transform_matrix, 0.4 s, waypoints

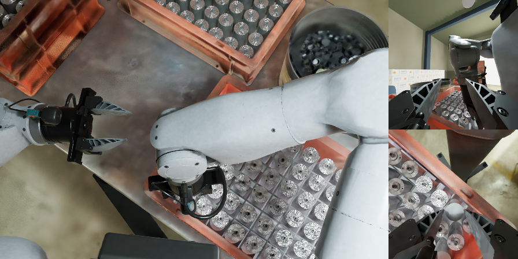R 199 -4 101, -17 -4 -98, -21 98 0, 42. L 282 115 264, 0 -95 31, -100 0 0, 48. Camera 69 -32 999, 29 3 -96, 11 -99 0
right matrix: -0.963 -0.205 -0.174 0.199 -0.201 0.979 -0.040 -0.004 0.178 -0.003 -0.984 0.101; gripper: 0.042
left matrix: -0.001 -1.000 -0.002 0.282 0.313 0.002 -0.950 0.115 0.950 -0.002 0.313 0.264; gripper: 0.048

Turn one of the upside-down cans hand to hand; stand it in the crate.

right matrix: -0.964 -0.201 -0.175 0.199 -0.197 0.980 -0.039 -0.004 0.179 -0.003 -0.984 0.094; gripper: 0.040
left matrix: -0.001 -1.000 -0.002 0.282 0.314 0.002 -0.950 0.114 0.950 -0.002 0.314 0.264
